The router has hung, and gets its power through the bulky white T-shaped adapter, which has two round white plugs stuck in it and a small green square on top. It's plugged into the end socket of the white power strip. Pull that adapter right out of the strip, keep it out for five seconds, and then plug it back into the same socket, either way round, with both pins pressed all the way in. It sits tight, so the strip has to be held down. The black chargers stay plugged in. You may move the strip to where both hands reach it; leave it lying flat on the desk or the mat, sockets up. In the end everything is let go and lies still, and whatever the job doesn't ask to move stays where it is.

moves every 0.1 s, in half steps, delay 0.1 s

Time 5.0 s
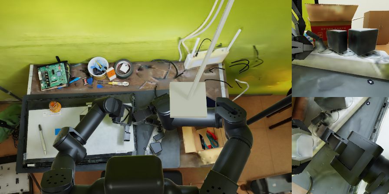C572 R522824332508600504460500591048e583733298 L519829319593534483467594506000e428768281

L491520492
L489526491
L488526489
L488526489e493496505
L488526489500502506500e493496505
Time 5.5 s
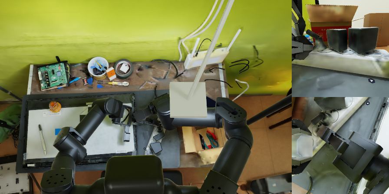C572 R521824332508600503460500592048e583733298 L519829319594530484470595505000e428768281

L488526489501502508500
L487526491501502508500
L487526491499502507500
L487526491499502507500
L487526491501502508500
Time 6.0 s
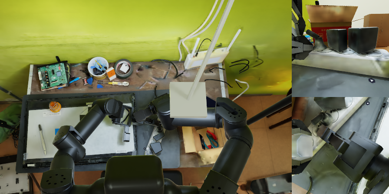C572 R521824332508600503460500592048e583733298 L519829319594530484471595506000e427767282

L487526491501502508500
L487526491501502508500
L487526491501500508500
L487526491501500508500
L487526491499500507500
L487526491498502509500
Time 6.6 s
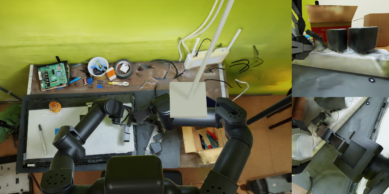C572 R521824332508600503460500592048e583733298 L519829319594530484470595506000e427767282

L487526491498502509500
L487526491501502508500
L487526491501500508500
L487526491501500508500
L487526491499500507500
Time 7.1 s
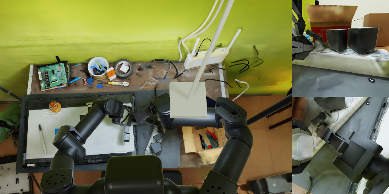C572 R521824332508600503460500592048e583733298 L519829319594531484470595506000e427767282

L487526491499502507500
L487526491499502507500
L489526491501502508500
L489526491501502508500
L487526491501502508500
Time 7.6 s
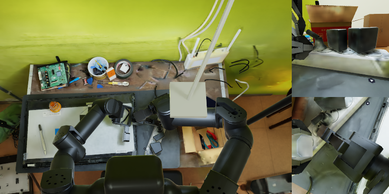C572 R521824332508600503460500592048e583733298 L519829319594530483470595506000e427767282

R498500499 L487526491501502508500
R499498502 L488526492501502508500
R499496502 L488526492501502508500
R497494503 L487526491501500508500
R496492505 L487526491501500508500
R496490505 L488526489499500507500
R496488505 L487526491499502507500
R496488505 L487526491499502507500
R496486505 L488526492501502508500
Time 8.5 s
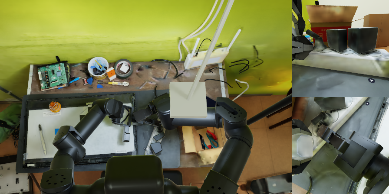C572 R521824332508600503460501592048e583733298 L519829319594530483471595506000e427767282

R497484503 L488526492501500508500
R497480503 L488526492501500508500
R499478502 L487526491501500508500
R497474500 L485528492499500510500
R497470500 L487526494499500510500
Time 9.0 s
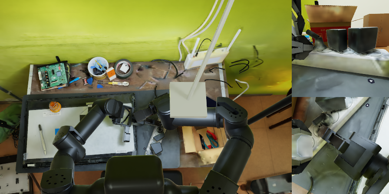C572 R522821332508600503460500591048e583731298 L519829319594530483470595506000e427767282

R500474500 L487526494499500507500
R499472502 L487526494499502507500
R499472502 L487526494501502508500
R500472506 L487526494501502508500
R502478504 L487526494501500508500
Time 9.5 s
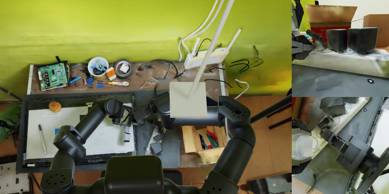C572 R521816331508600503459501591048e584729298 L519829319594530483471595505000e427767282

R502484504 L487526494501500508500
R500490503 L487526494501500508500
R500492503 L487526494501500508500
R500492503 L487526494501500508500
R500492503 L487526494501500508500
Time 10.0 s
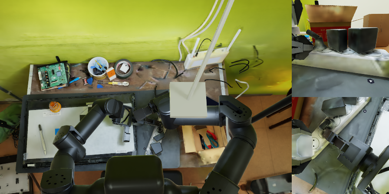C572 R521816331508600503459500591048e585728298 L519829319594530483470595505000e427767282

R500492503 L487526494501500508500
R500496503 L487526494501500508500
L487526494501500508500
L486526495499500507500
L486526495499500507500
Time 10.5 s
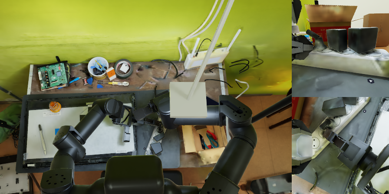C572 R521815332508600503459500591048e585728298 L519829319594530483470595505000e427767282

L487526494501500508500
L487526494501502508500
L487526494501500508500
L487526494501500508500
L487526494501500508500
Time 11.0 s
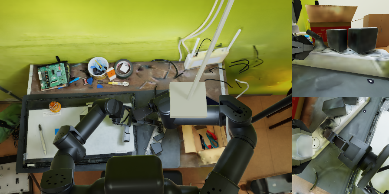C572 R521815332508600503459500591048e585728298 L519829319594530483470595505000e427767282

L487526494501500508500
L487526494501500508500
L487526494501500508500
L487526494501500508500
L487526494501500508500
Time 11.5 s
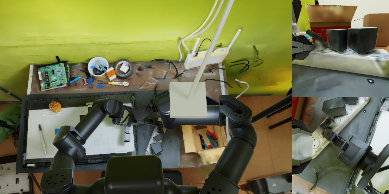C572 R521815332508600503459500591048e585728298 L519829319594531483470595506000e427767282

L487526494499500507500
L487526494499500507500
L487526494501500508500
L487526494501502508500
L487526494501502508500
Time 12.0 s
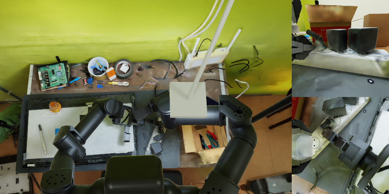C572 R521815332508600503460500591048e585728298 L519829319594530483470595505000e427767282

L487526494501500508500
L487526494501500508500
L487526494501500508500
L487526494501500508500
L487526494501500508500
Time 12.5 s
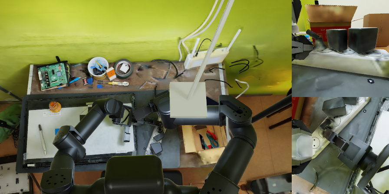C572 R521815332508600503460500591048e585728298 L519829319594531483470595506000e427767282

L487526494499500507500
L487526494499500507500
L487526494501500508500
L487526494501502508500
L487526494501500508500
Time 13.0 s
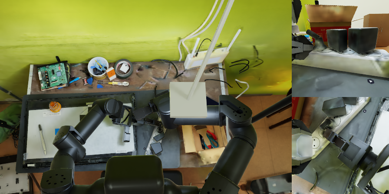C572 R521815332508600503460500591048e585728298 L519829319594530483470595505000e427767282

L487526494501500508500
L487526494501500508500
L487526494501500508500
L487526494501500508500
L487526494500500506500
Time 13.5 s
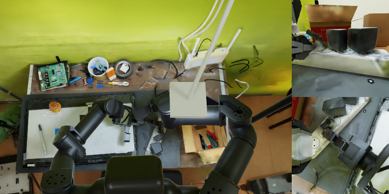C572 R521815332508600503460500591048e585728298 L519829319594531483470595506000e427767282

L487526494500500506500
L487526494501500508500
L487526494501502508500
L487526494501502508500
L487526494501500508500
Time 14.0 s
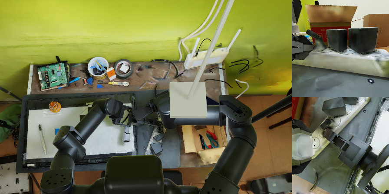C572 R521815332508600503460500591048e585728298 L519829319594530483471595506000e427767282

L487526494501500508500
L487526494501500508500
L487526494501500508500
L487526494501500508500
L487526494499500507500
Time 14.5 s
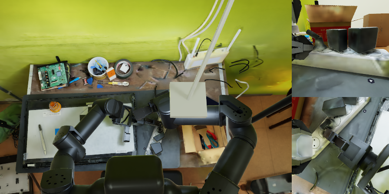C572 R521815332508600503460500591048e585728298 L519829319594530483470595506000e427767282

L487526494499500507500
L487526494501500508500
L487526494501500508500
L487526494501500508500
L487526494501500508500
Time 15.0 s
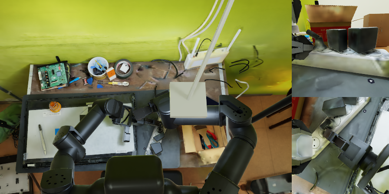C572 R521815332508600503460500591048e585728298 L519829319594530483470595506000e427767282

L487526494501500508500
L487526494499500507500
L487526494499500507500
L487526494501500508500
L487526494501502508500
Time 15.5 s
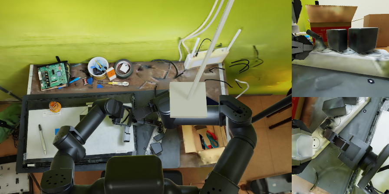C572 R521815332508600503460500591048e585728298 L519829319594530483471595506000e427767282

L487526494501502508500
L487526494501500508500
L487526494501500508500
L487526494501500508500
L487526494501500508500
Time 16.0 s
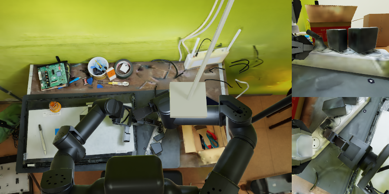C572 R521815332508600503460500591048e585728298 L519829319594530483470595506000e427767282

L487526494501500508500
R503508500 L487526494499500507500
R504516498 L487526494499500507500
R503524497 L487526494501500508500
R501526496 L487526494501502508500
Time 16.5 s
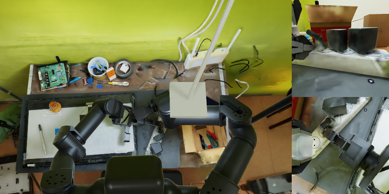C572 R522817332508600503460500592048e585729298 L519829319594530483471595506000e427767282

R500522497 L487526494501500508500
R498520496 L487526494501500508500
R495518496 L487526494501500508500
R495520496 L487526494501500508500
R501518498 L487526494501500508500
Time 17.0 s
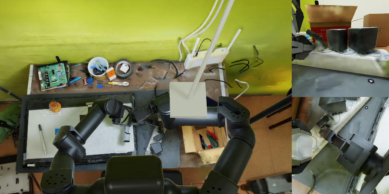C572 R522821332507600503460500592048e584731298 L519829319594530483470595506000e427767282

R500516497 L487526494499500507500
R501514498 L487526494499500507500
R501514498 L487526494501500508500
R501512498 L487526494501502508500
R501512498 L487526494501502508500
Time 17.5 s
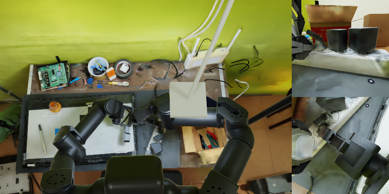C572 R522823332507600503460500592048e584732297 L519829319594530483471595505000e427767282

R501512498 L487526494501500508500
R501514498 L485526492501500508500
R501514498 L485526492501500508500
R501516498 L487526494501500508500
R501514498 L487526494499500507500
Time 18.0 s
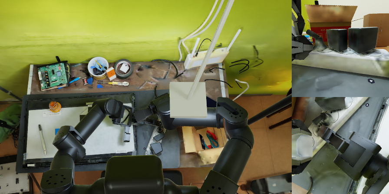C572 R522824332507600503460500592048e583733297 L519829319594530483470595506000e427767282

R501506498 L485526492499500507500
R501506498 L485526492501502508500
R501506498 L485526492501502508500
R501506498 L485526492501502508500
R501506498 L487526494501500508500
R501506498 L487526494501500508500
R501506498 L485526492501500508500
R501506498 L485526492499500507500
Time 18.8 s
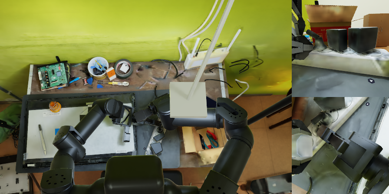C572 R522824332507600503460500592048e583733297 L519829319594530483470595506000e427767282

R501506498 L487526494499500507500
R501506498 L487526494499500507500
R501506498 L487526494501502508500
R501506498 L487526494501502508500
R501506498 L487526494501502508500
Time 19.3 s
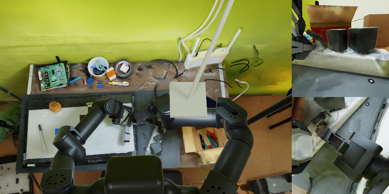C572 R522824332507600503460500592048e583733297 L519829319594530483471595506000e427767282

R501506498 L487526494501500508500
R501506498 L487526494501500508500
R501502498500500500519 L487526494501500508500
R500500500500500500519 L487526494501500508500
R500500500500500500517 L485526492501500508500
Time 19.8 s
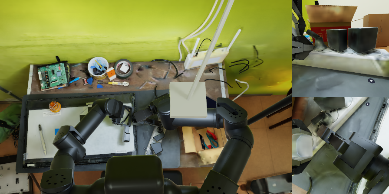C572 R522824332507600503460500592061e583733297 L519829319594530483471595506000e427767282

R500500500500500500506 L485526492501500508500
R498480499 L491516495499500504500
R497462497 L497506497499500502500
R491438498 L498498499
R491426498 L500490500500500500500
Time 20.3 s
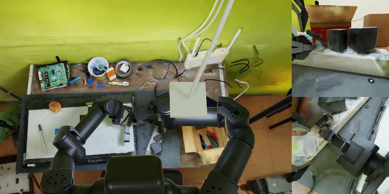C572 R522816331508600502460501592066e585728298 L519828319594531483470595506000e425767282

R490418499 L478486504
R491418498 L457488507
R491434498 L433482513
R493450499 L424468513
R497476497 L420458518
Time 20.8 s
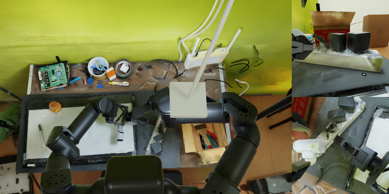C572 R520800331508600503460500592066e586721300 L505823321594530483471595505000e417765281

R498492499 L423454518e436472503
L441460515e449474503
L455472509
R498502496 L480486501
L492494503
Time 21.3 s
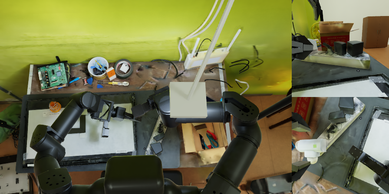C572 R520799331507600503460500592066e586720300 L494816323594530483471595506000e408761281

hold
hold
hold
hold
hold
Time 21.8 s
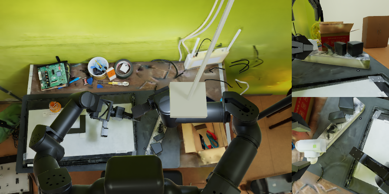C572 R520799331507600503460500592066e586720300 L494815323594530483471595506000e407761281

hold
hold
hold
hold
hold
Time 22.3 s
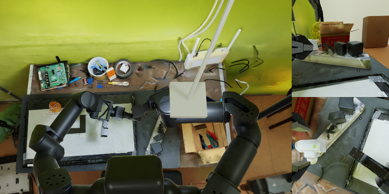C572 R520799331507600503460500592066e586720300 L494815323594530483470595506000e407761281

hold
hold
hold
hold
hold
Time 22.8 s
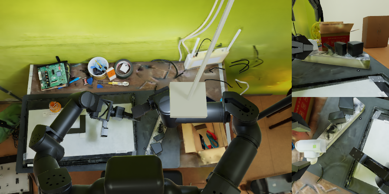C572 R520799331507600503460500592066e586720300 L494815323594530483470595506000e407761281

done
